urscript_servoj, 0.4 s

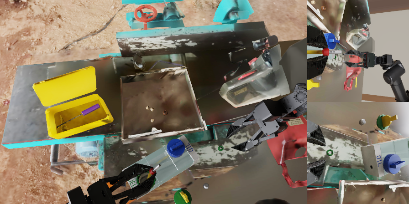R joints 65 -68 -42 -127 -21 13 55, 265 -304 48, 11 56 -82, 98 -18 1, 31. L joints -47 65 -88 -118 45 -16 -25, 289 -23 126, 3 -98 -18, -100 -3 0, 15. Camera 173 34 757, 42 -23 -88, -48 -88 0
servoj([1.1325, -1.1911, -0.7268, -2.2149, -0.3661, 0.2270, 0.9577]) # right
rq_move(171) # right
servoj([-0.8130, 1.1381, -1.5274, -2.0520, 0.7850, -0.2792, -0.4368]) # left
rq_move(214) # left

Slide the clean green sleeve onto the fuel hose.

servoj([1.1038, -1.3009, -0.5908, -2.1773, -0.3993, 0.2091, 0.8197]) # right
rq_move(170) # right
rq_move(255) # left
